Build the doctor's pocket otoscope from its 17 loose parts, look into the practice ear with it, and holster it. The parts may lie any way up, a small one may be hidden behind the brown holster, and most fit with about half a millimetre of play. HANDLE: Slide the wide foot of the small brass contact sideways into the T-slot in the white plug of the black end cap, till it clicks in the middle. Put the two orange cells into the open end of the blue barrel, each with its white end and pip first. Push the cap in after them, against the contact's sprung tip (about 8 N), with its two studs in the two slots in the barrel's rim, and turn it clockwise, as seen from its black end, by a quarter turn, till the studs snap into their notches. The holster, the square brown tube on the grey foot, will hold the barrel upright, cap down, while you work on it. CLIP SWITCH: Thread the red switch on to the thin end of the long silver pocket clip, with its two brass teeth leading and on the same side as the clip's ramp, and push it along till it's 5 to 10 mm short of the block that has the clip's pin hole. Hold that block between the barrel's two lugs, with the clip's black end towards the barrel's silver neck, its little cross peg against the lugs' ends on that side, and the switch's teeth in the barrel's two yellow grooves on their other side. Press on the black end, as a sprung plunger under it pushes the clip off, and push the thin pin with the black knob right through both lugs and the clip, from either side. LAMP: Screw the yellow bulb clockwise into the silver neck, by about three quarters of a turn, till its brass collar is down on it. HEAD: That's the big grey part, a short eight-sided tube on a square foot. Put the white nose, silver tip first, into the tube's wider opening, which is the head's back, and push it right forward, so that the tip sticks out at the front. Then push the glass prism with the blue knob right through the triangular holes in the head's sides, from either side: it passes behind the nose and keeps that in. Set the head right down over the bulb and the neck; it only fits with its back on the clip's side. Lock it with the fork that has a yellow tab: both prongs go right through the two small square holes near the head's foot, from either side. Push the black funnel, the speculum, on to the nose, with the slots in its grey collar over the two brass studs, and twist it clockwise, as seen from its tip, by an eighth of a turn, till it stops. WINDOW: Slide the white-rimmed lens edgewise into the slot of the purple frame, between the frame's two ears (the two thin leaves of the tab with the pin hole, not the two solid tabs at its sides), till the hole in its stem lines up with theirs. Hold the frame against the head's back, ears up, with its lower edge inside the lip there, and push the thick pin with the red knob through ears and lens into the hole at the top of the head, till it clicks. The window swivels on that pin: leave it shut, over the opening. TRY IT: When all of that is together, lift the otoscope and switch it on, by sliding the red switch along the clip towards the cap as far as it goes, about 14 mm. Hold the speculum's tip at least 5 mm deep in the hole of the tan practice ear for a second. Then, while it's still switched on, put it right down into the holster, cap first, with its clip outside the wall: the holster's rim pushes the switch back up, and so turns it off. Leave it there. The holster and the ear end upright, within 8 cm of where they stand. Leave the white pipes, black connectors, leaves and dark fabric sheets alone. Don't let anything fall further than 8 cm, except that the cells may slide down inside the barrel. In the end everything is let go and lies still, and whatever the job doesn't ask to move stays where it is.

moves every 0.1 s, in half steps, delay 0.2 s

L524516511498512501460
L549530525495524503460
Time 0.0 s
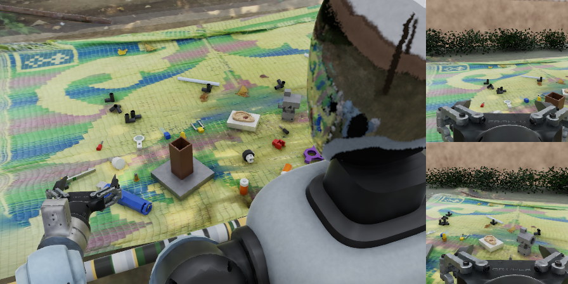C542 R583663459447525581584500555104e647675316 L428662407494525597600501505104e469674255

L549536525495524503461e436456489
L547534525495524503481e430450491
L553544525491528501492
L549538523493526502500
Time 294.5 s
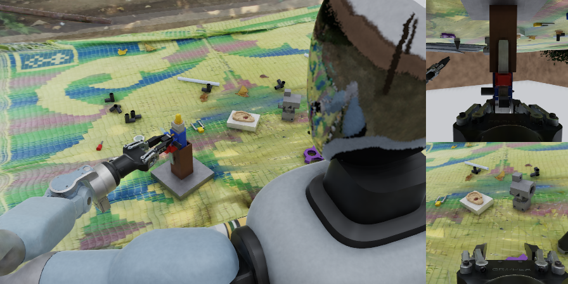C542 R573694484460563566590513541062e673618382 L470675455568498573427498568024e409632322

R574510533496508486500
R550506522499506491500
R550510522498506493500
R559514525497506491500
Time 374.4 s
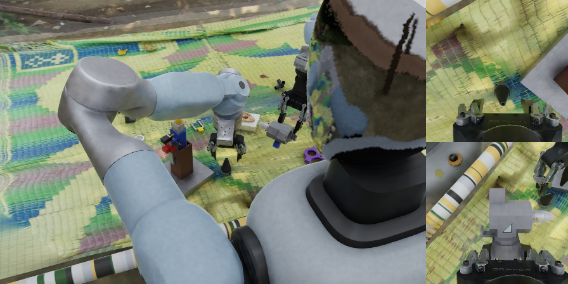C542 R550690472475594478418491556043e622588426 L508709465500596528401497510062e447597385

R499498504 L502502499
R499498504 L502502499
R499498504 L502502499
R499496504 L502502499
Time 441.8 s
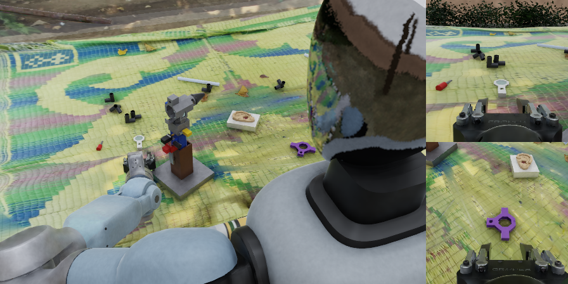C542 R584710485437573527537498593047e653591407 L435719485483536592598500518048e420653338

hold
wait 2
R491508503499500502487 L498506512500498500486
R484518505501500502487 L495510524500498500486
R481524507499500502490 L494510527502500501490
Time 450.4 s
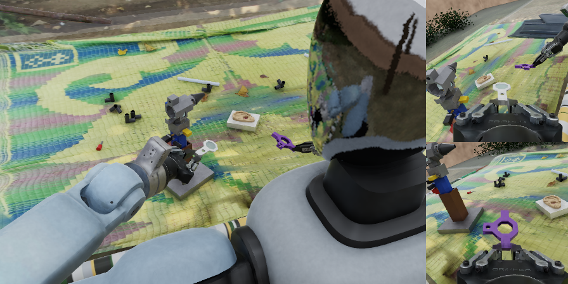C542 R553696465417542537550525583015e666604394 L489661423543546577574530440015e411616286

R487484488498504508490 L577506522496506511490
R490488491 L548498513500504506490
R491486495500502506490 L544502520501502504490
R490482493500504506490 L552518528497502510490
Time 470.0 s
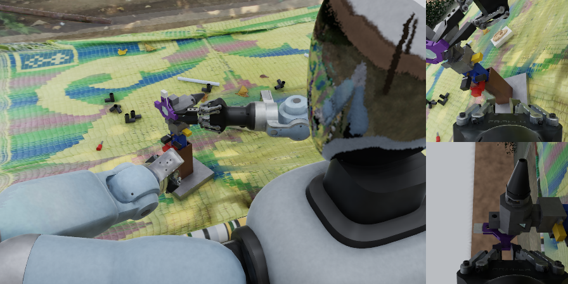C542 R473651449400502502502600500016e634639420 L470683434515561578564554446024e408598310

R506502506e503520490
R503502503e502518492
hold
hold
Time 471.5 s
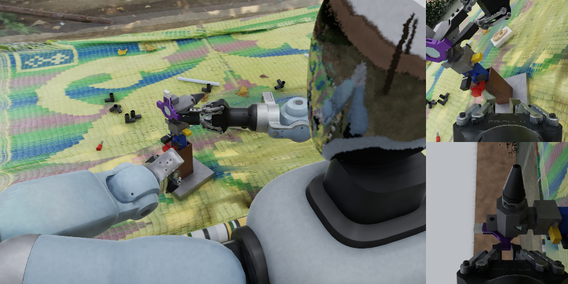C542 R474652450400501502501600500016e634645418 L470683434515561578564554446024e408598310

R500504500e499522489
R500504500e500526487
R501506502
R501506502
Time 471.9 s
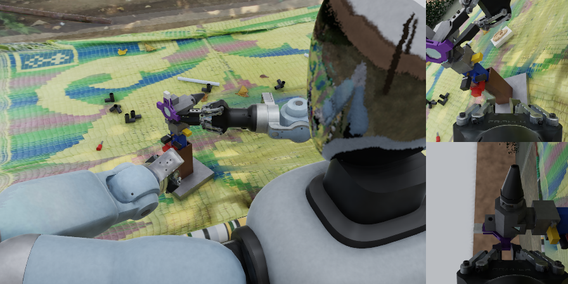C542 R474653450400501502501600500016e634647417 L470683434515561578564554446024e408598310

R502508501
R500504500
Re499512496
Re499510496
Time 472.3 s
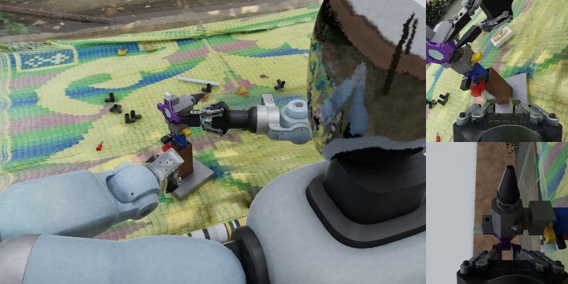C542 R474654450400501503501600500016e634649416 L470683434515561578564554446024e408598310

hold
hold
hold
L476508516499494496521
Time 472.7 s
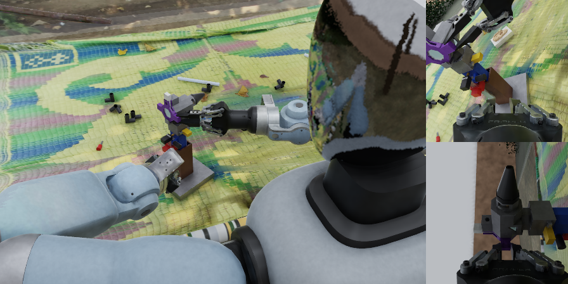C542 R474654450400501503501600500016e634650415 L470683434515561578564554446024e408598310

L451516531497486489521
L436520539498484487515
L458512527499490491500
L456516526499490491500
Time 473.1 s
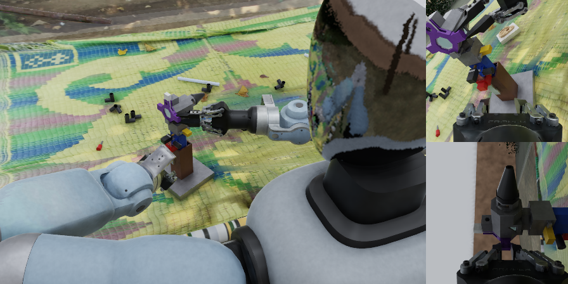C542 R474654450400501503501600500016e634650415 L466684436514561578569551448041e408598311

L450518535497488489500
L435522541497484489500
L458512527499488491500e498516508
L459514525499490491500e496518505
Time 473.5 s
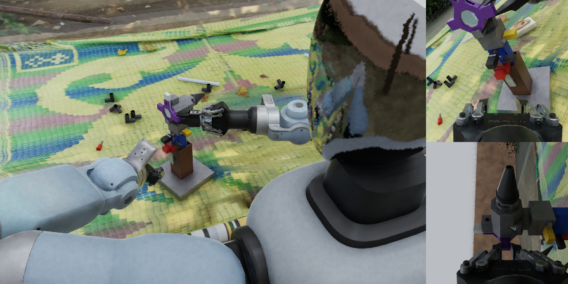C542 R474654450400501503501600500016e634650415 L455688444512561578578543455045e407599313

L448518532498486487500
L435520541498484487500
L458514527498490493500
L456514526498490493500
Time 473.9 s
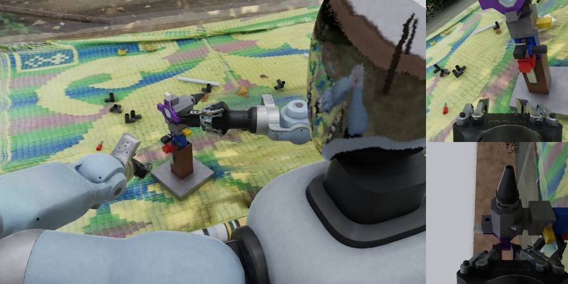C542 R474654450400501503501600500016e634650415 L445691450510561579585536462045e407601316

L450518533498486487500
L434520538498484487500
L456514526498490493500e498518512
L456514526499490491500e498520512
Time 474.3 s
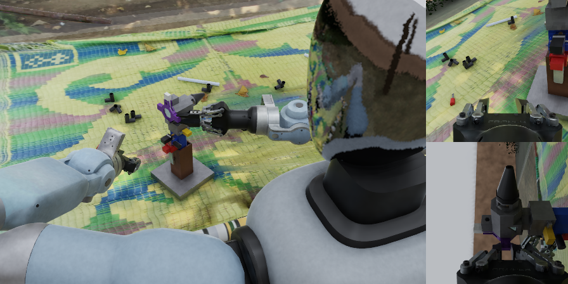C542 R474654450400501503501600500016e634650415 L436695456508562578591528469045e407602320

L450518533498486487500
L434520538498484487500
L458512527499490491500
L453514525498488493500
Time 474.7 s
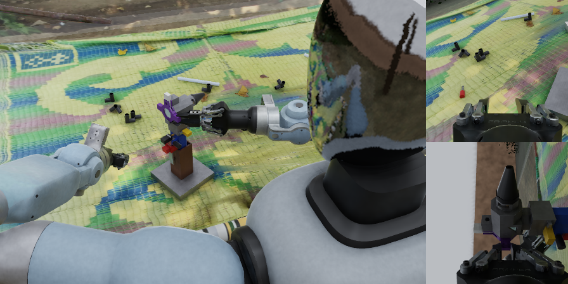C542 R474654450400501503501600500016e634650415 L427698462506562578595520477045e407604324

L450518533497486489500
L438520539498484487500
L454514526499490491500e503522518
L454516526498490493500e503526518
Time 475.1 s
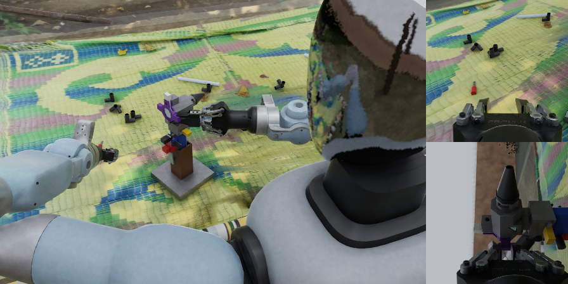C542 R474654450400501503501600500016e634650415 L417701468504563577598512485045e408606330

L450522535497486489500
L445524537497486489500
L457518524499490491500
L471524520499494496500
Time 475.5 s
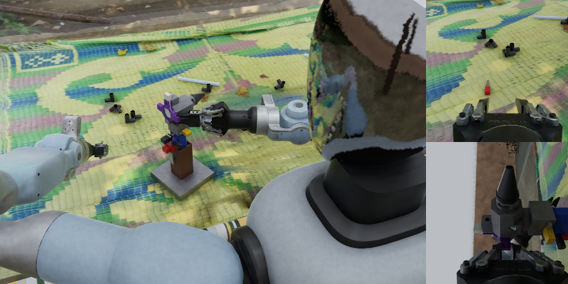C542 R474654450400501503501600500016e634650415 L408705475503564577600504493045e409610336

L485530521
L492528520501498498500
L489522515
L492518512
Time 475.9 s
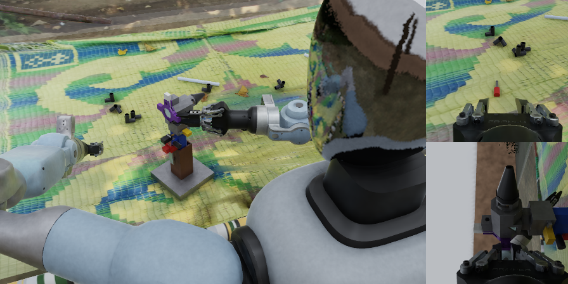C542 R474654450400501503501600500016e634650415 L404709479502564577600501497045e411613342

L495516511498498499500
L495514509
L495512509
L496514507e503518505
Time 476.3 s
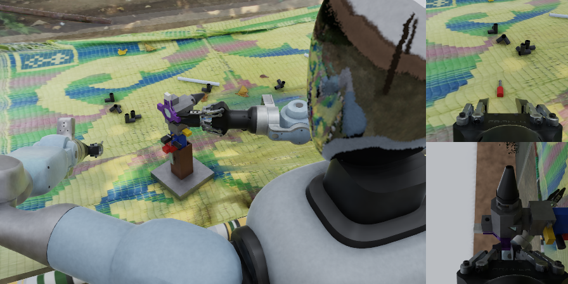C542 R474654450400501503501600500016e634650415 L402713482501564577600500498045e413616345

L498514508501498498500e503520505
L499510504
L499504502
hold
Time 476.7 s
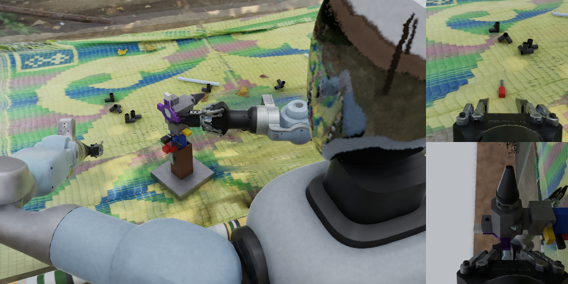C542 R474654450400501503501600500016e634650415 L401715483501564576600500499045e413618347

hold
hold
L503510509502502501486
L502518520504502501486
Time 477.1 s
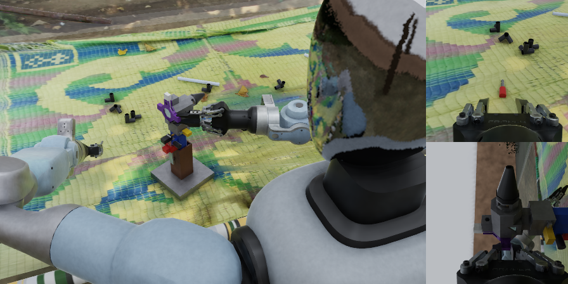C542 R474654450400501503501600500016e634650415 L401715484501564576600500499045e413619347

L502524521501502502490
L497522522501502502500
L497518522
L495518517502500501500
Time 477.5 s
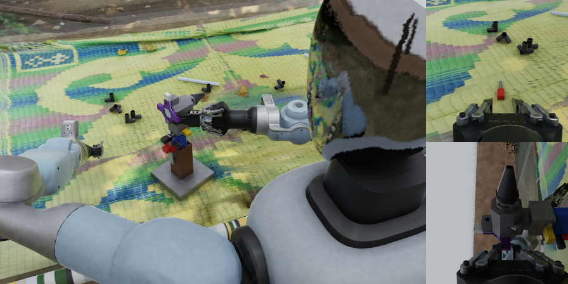C542 R474654450400501503501600500016e634650415 L402718488502563578600500497032e416621351

L496512513
L496508507
L498506508501500502500
L499508510
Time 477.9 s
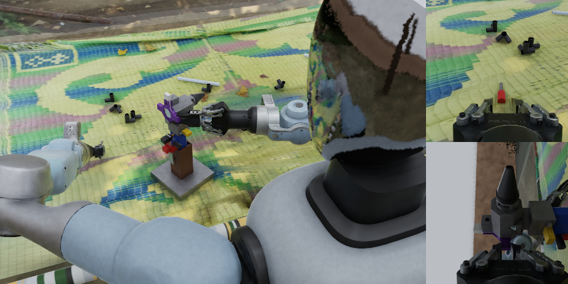C542 R474654450400501503501600500016e634650415 L402721491502562578600501497031e418625355

L501512511
L499510510
L498506508
L497504503
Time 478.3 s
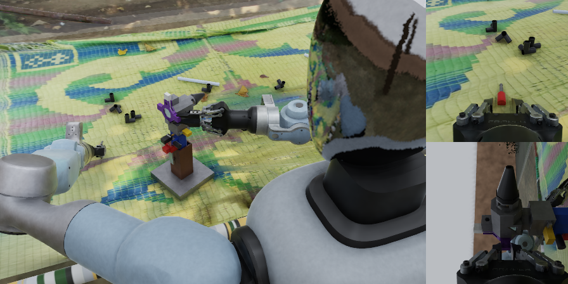C542 R474654450400501503501600500016e634650415 L402722493502562579600502497031e419626357

hold
hold
hold
hold
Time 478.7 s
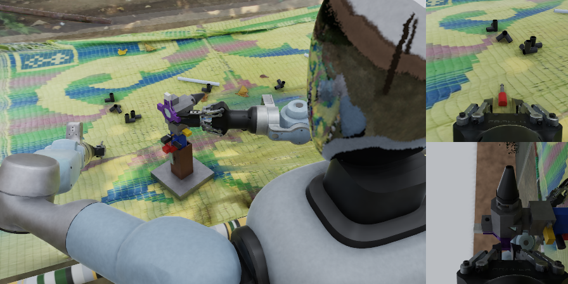C542 R474654450400501503501600500016e634650415 L401723494501562579600502497031e420627358

L502500501502500501469
L502500501502500501469
L502502499500500500480
L501502496498500499487
L501502496498500499487
